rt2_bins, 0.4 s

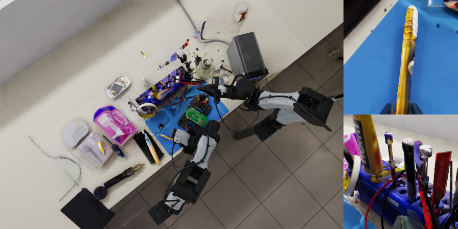R 318 -93 170, 72 69 -12, 69 -72 -1, 0. L 203 110 29, 47 45 -76, 60 -79 -10, 13. Camera 141 195 1373, 13 -10 -99, -61 -79 0

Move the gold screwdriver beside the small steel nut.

0 128 128 128 128 128 128 255 128 129 129 128 129 129 229
